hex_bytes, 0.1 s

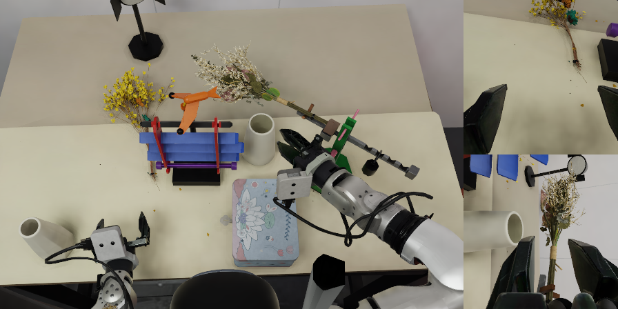R 92 655 371, -59 25 77, 0 -95 31, 27. L -227 786 257, -15 30 94, 98 -8 18, 76. Camera 864, 0 89 46, 100 1 0

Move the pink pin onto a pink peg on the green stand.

7C47FB7CB79A8057A1AEE8097677B888E8487E911B
